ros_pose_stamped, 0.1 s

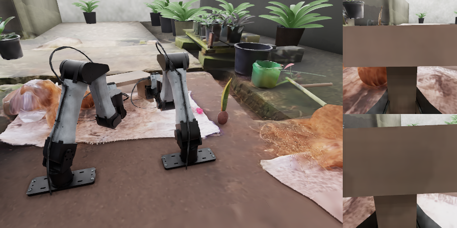R 510 -148 99, 96 29 0, 29 -96 -2, 21. L 419 74 104, 95 32 3, 32 -95 0, 20. Camera -542 -11 529, 84 -22 -50, -25 -97 0
right_pose: {position: {x: 0.5095, y: -0.1485, z: 0.0995}, orientation: {x: -0.699, y: -0.097, z: -0.699, w: 0.114}}
right_gripper: {position: 0.0205}
left_pose: {position: {x: 0.4191, y: 0.0744, z: 0.1037}, orientation: {x: -0.686, y: -0.112, z: -0.710, w: 0.115}}
left_gripper: {position: 0.0200}

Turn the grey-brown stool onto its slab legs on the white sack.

right_pose: {position: {x: 0.4977, y: -0.1590, z: 0.0733}, orientation: {x: -0.699, y: -0.077, z: -0.704, w: 0.092}}
right_gripper: {position: 0.0181}
left_pose: {position: {x: 0.4167, y: 0.0699, z: 0.0689}, orientation: {x: -0.711, y: -0.070, z: -0.693, w: 0.097}}
left_gripper: {position: 0.0186}
